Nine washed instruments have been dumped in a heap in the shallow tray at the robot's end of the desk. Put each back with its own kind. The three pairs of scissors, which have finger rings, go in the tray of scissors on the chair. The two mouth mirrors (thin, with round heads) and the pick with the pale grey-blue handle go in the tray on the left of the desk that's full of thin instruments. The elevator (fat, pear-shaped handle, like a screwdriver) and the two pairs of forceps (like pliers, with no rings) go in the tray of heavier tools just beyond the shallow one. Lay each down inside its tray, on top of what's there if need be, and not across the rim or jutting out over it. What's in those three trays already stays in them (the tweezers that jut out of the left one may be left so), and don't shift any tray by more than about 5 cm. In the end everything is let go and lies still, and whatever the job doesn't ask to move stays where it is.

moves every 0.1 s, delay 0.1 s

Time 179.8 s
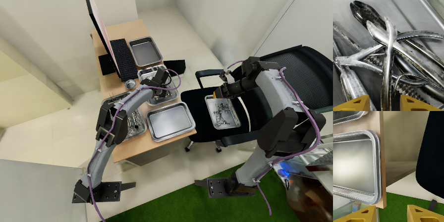C563 R565644343445582513581550530021 L489675375504583556597511478021

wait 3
L500492496
L499484494
L499468488
L497452482
L496433474
L495414470
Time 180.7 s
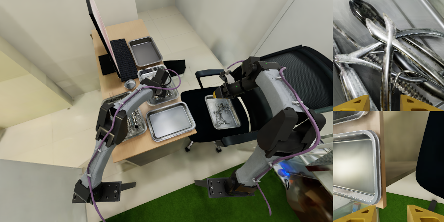C563 R565644343445582513581550530021 L488674373504584554597510477021

L497425474
L496433474
L495443473
L493458476499498502500
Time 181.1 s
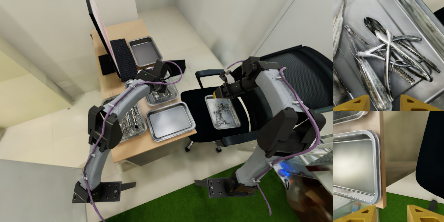C563 R565644343445582513581550530021 L489657369506583556597509476021

L493463481
L494466486
L493470488
L493470489
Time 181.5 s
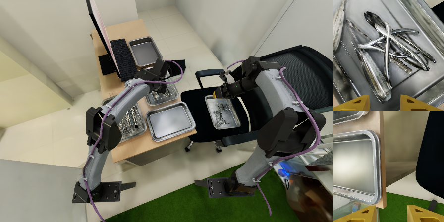C563 R565644343445582513581550530021 L489654366505584554596510476021

L494470490502498500500
L495472491502498500500
L496479494
L498490497
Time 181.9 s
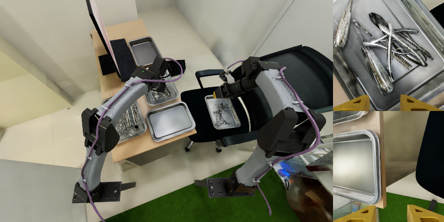C563 R565644343445582513581550530021 L488647364505583556597510477021

hold
L499503501
L500503501
L501502502
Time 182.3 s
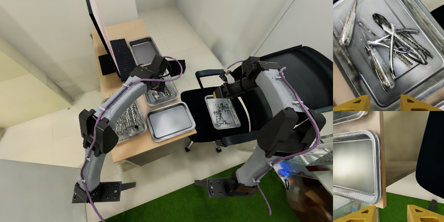C563 R565644343445582513581550530021 L487646363504583555597511478021

L501502502
L501502502
L501504501
L500505501
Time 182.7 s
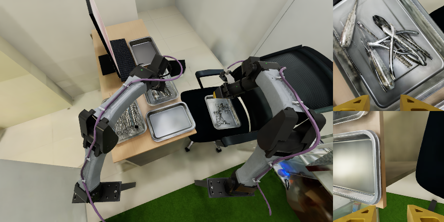C563 R565644343445582513581550530021 L487645364504583556597510478021

L500505501
L500505501
L500505501
L500505501
L500505501
L500504501
L500504501
L500504501
L500504501
L501504501
L501504500
L501504500
L500503501
L500503501
L500502500
L501501500
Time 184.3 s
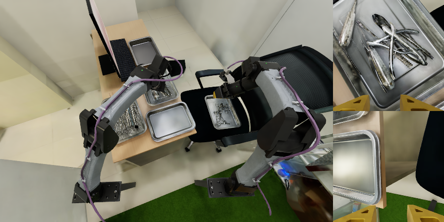C563 R565644343445582513581550530021 L487646364504583555597511478021

hold
hold
hold
hold
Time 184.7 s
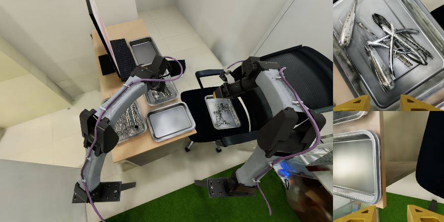C563 R565644343445582513581550530021 L487646364504583555597511478021

done
